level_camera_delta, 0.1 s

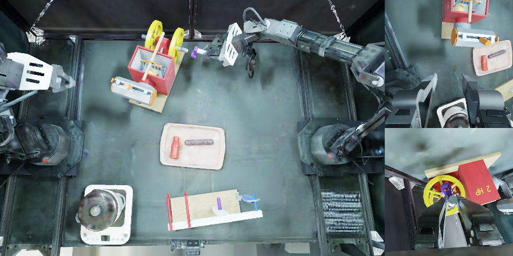R 69 726 423, -71 70 3, -29 -25 -92, 13. L -269 514 220, 29 95 12, 93 -25 -26, 33. Camera 850, 4 97 22, 100 -4 0

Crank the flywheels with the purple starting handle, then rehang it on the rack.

R499499506500502501487 L500500500500500500501
